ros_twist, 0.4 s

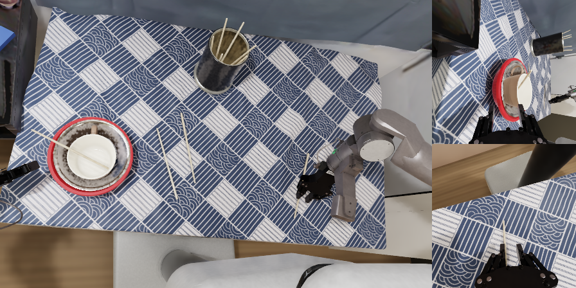R 201 -270 49, -40 17 -90, 38 93 0, 20. L 282 388 95, 48 -70 -53, 5 -58 81, 43. Camera 152 181 840, 23 -26 -94, -6 -97 25

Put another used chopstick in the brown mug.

right_twist: {linear: {x: -0.004, y: -0.017, z: -0.024}, angular: {x: 0.00, y: -0.02, z: 0.05}}
right_gripper: {position: 0.020}
left_twist: {linear: {x: 0.000, y: 0.000, z: 0.000}, angular: {x: 0.00, y: 0.00, z: 0.00}}
left_gripper: {position: 0.043}
